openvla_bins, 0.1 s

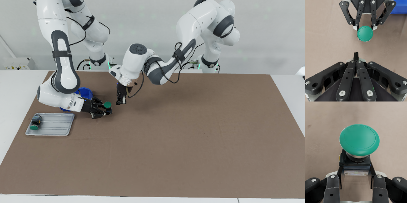R -262 53 991, 71 25 65, 23 79 -56, 39. L -181 9 918, -37 63 68, -24 -77 58, 0. Camera 881, 1 -60 -80

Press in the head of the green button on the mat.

128 131 132 127 128 129 1 120 128 129 128 128 128 0
